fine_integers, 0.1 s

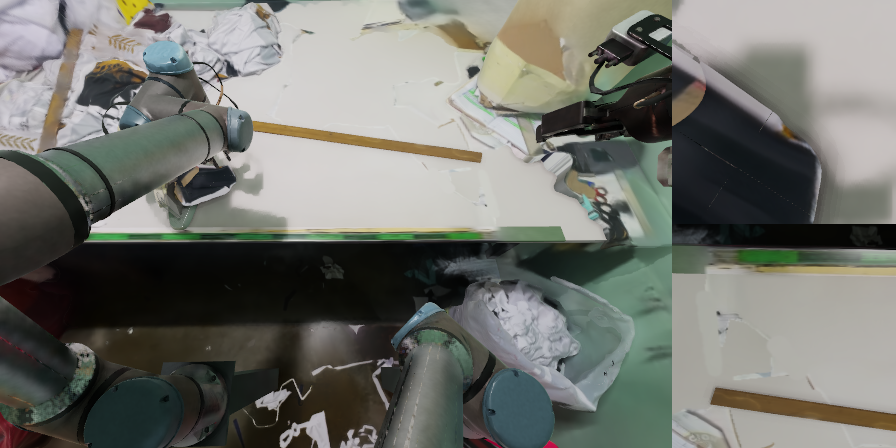R 378 -360 434, 48 0 -88, 0 100 0, 87. L 592 296 93, 1 0 -100, 63 -78 0, 33. Camera 77 -1 771, 42 -3 -91, -2 -100 2
37830,-36035,43394,31,26454,51,8679,59156,29556,9287,29604,10461,79,3343

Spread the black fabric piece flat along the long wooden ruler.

37819,-36029,43375,23,26465,69,8759,59871,30174,3139,29611,10468,33,3346
